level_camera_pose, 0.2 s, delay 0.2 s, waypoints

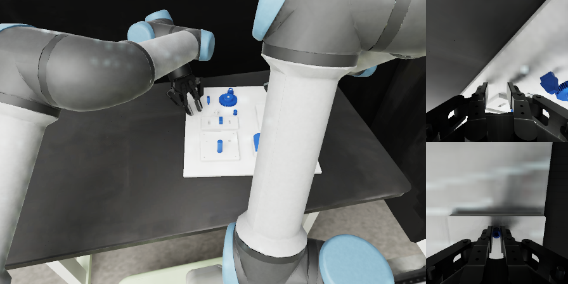R 216 658 747, 0 100 -1, 100 0 3, 11. L -64 675 742, 35 81 -47, 80 0 60, 27. Camera 703, 0 75 66, 100 0 0
R554665437500600499600500503011 L484669435535581453580500560027

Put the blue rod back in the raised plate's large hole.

R554665437500600500600500503032 L484669436536581453580500561027
